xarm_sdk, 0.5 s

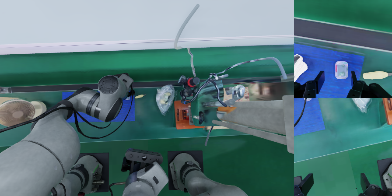R 142 -44 244, 7 -2 -100, -19 -98 0, 88. L 443 63 49, 0 0 -100, 18 -98 0, 54. Camera 370 -65 797, 8 -1 -100, -2 -100 1
right.set_servo_cartesian([142.0, -44.4, 244.3, 179.7, -4.2, -11.2])
right.set_gripper_position(850)
left.set_servo_cartesian([442.6, 63.3, 49.5, 179.9, 0.3, 10.4])
left.set_gripper_position(520)

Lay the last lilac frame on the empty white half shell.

right.set_servo_cartesian([141.8, -44.6, 244.2, 179.8, -4.2, -11.2])
right.set_gripper_position(845)
left.set_servo_cartesian([442.6, 58.8, 30.7, 180.0, 0.3, 10.4])
left.set_gripper_position(457)
